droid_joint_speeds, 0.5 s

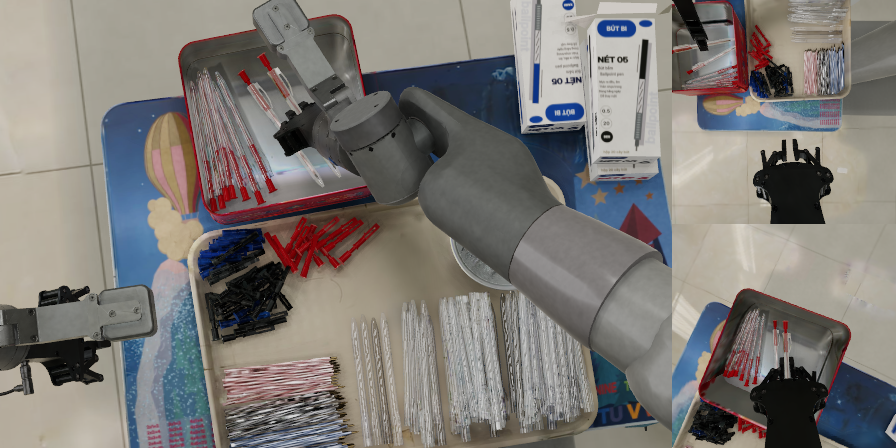R joints 32 -2 -61 -42 47 33 -13, 460 55 35, 39 27 -88, 49 -87 -5, 9. L joints 4 59 34 -94 7 9 -52, 246 279 105, 3 -37 -93, -100 -7 0, 12. Camera 158 52 1198, 15 -2 -99, -11 -99 0

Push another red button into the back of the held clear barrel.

[0.08, -0.17, -0.04, 0.40, -0.04, -0.18, 0.15, 1.00, 0.00, 0.00, 0.00, 0.00, 0.00, 0.00, 0.00, 0.84]
